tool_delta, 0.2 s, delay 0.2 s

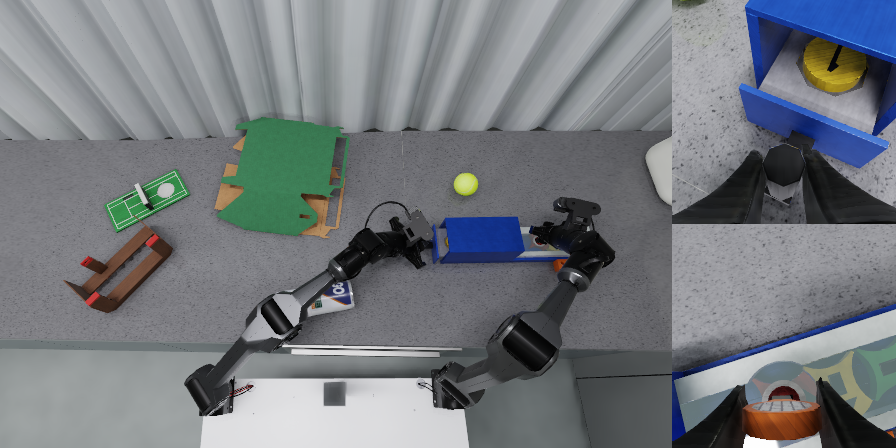R 555 955 371, 13 87 48, 96 0 -26, 35. L 229 992 363, 66 68 32, 44 0 -90, 20. Camera 1056, 0 92 38, 100 0 0

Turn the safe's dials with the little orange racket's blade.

R505500498480501529465 L500500500500500500480
